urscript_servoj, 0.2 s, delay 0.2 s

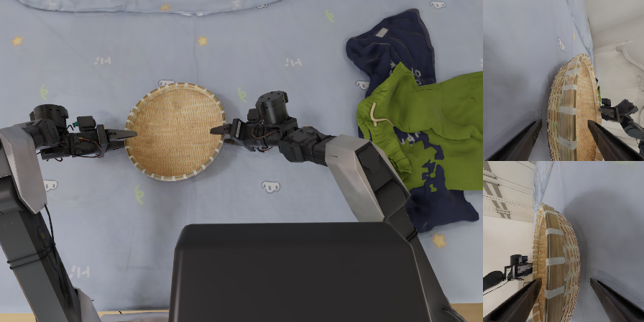R joints 34 143 -109 -6 31 50, 455 84 59, 19 85 -49, -5 -49 -87, 65. L joints 19 133 -94 28 -67 1, 453 329 59, 30 -82 -48, 5 -49 87, 61. Camera 176 36 750, 29 -1 -96, -2 -100 0
servoj([0.5896, 2.4944, -1.8999, -0.0973, 0.5437, 0.8748]) # right
rq_move(78) # right
servoj([0.3385, 2.3201, -1.6455, 0.4960, -1.1748, 0.0207]) # left
rq_move(91) # left

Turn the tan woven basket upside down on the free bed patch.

servoj([0.6034, 2.5442, -1.9831, -0.0614, 0.5208, 0.8824]) # right
rq_move(80) # right
servoj([0.3112, 2.3204, -1.6052, 0.4042, -1.1574, -0.0354]) # left
rq_move(89) # left
